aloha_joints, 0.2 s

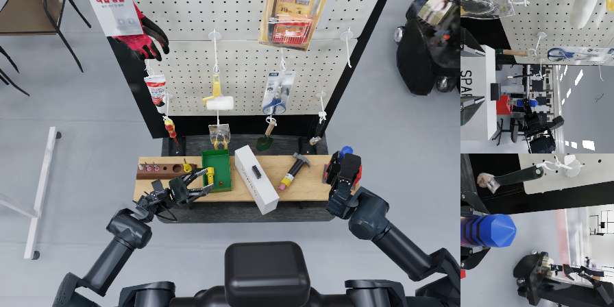R joints -4 -59 21 -131 -77 18 -70, 487 -321 321, 86 -33 -38, -35 -94 1, 34. L joints 5 54 -20 -111 47 -10 -37, 419 140 322, 41 -91 4, -91 -41 -2, 50. Camera 15 48 1322, 44 1 -90, -1 -100 -2
[0.085, 0.940, -0.350, -1.933, 0.816, -0.166, -0.650, 0.47, -0.072, -1.024, 0.361, -2.291, -1.340, 0.314, -1.227, 0.32]

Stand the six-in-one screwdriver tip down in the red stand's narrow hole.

[0.093, 0.951, -0.358, -1.923, 0.814, -0.147, -0.642, 0.47, -0.061, -1.017, 0.370, -2.280, -1.319, 0.301, -1.213, 0.00]
